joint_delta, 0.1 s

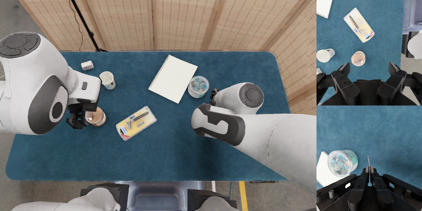R joints 9 -1 -4 -159 14 175 25, 453 -220 127, 29 5 -96, -93 -21 -29, 3. L joints 1 -41 -1 -154 1 112 45, 325 252 316, -2 2 -100, -100 0 2, 85. Camera 144 -1 884, 36 3 -93, 7 -100 -1

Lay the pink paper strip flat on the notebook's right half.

R543539513510442580632497
